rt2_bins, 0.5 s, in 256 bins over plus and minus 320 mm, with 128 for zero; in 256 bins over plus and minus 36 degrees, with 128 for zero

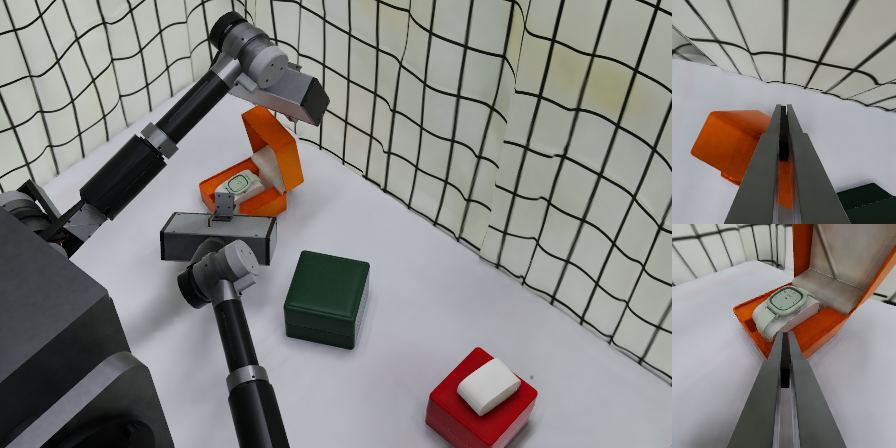R 510 220 52, 70 50 -51, 59 -81 0, 0. L 650 216 153, 46 10 -88, 21 -98 0, 0. Camera -55 -454 1092, 48 40 -78, 64 -77 0

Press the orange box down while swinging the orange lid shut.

0 128 128 128 128 128 128 255 128 129 128 127 127 128 255
